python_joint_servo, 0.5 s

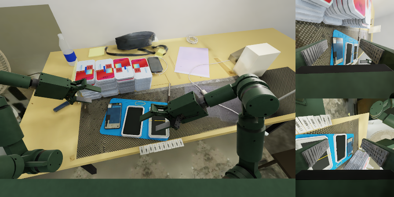R joints 130 -112 65 107 42 -112 67, 386 -4 103, 3 75 -66, 4 66 75, 85. L joints -118 -96 87 -122 -45 118 -42, 531 234 103, 30 -71 -64, 4 -66 75, 84. Torso joints 48. Base. Head 0 50. Camera 114 1 588, 64 0 -77, 0 -100 0
right.servo_j([2.267, -1.961, 1.133, 1.864, 0.730, -1.947, 1.162])
right.gripper.move(0.085)
left.servo_j([-2.054, -1.682, 1.521, -2.128, -0.785, 2.052, -0.741])
left.gripper.move(0.084)
torso.move(0.048)
base.move(0.000, 0.000, 0.000)
head.move(0.000, 0.873)

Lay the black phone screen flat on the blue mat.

right.servo_j([2.274, -1.963, 1.137, 1.871, 0.732, -1.954, 1.169])
left.servo_j([-2.061, -1.680, 1.519, -2.127, -0.789, 2.056, -0.745])
left.gripper.move(0.085)
base.move(0.000, 0.000, 0.001)
head.move(0.001, 0.872)
